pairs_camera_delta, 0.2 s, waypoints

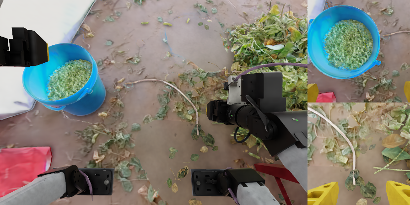R 225 24 480, 1 -9 100, 100 5 0, 54. L -282 -101 297, 0 -12 99, 100 1 0, 94. Camera 648, 0 -35 -93

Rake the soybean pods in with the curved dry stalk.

R: position x=-8 y=+5 z=+23 rotation rx=+2.4 ry=+0.1 rz=+1.7 grip=-8
